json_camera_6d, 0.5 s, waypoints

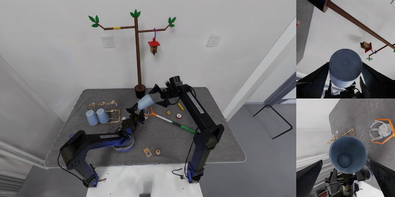R 35 -1 772, -78 20 60, 55 68 48, 92. L -58 56 795, 27 -75 60, -50 -64 -57, 62. Camera 880, 1 -68 -73
{"right": {"position": [0.035, -0.001, 0.772], "rotation": [0.312, -0.701, 0.641, 0.549, 0.684, 0.481], "gripper": 0.092}, "left": {"position": [-0.058, 0.056, 0.795], "rotation": [-0.820, 0.149, 0.553, -0.504, -0.645, -0.574], "gripper": 0.062}}

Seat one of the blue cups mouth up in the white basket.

{"right": {"position": [0.011, 0.007, 0.798], "rotation": [0.389, -0.680, 0.621, 0.491, 0.724, 0.485], "gripper": 0.094}, "left": {"position": [-0.058, 0.056, 0.795], "rotation": [-0.820, 0.150, 0.553, -0.505, -0.644, -0.575], "gripper": 0.021}}
